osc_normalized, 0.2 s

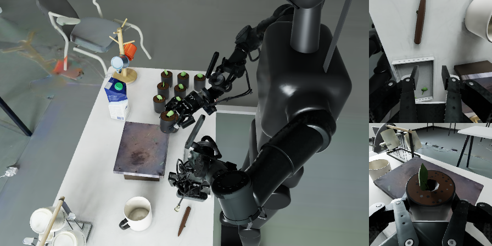R 406 -55 164, 72 60 -35, 64 -77 1, 63. L 299 206 124, 18 -16 -97, 98 0 18, 43. Camera 240 753 1057, 8 -67 -73, -99 -12 0

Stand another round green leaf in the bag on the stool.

[-0.082, -0.283, -0.008, -0.012, 0.019, -0.206, -0.19, -0.064, 0.104, -0.188, 0.186, 0.176, -0.208, 0.02]
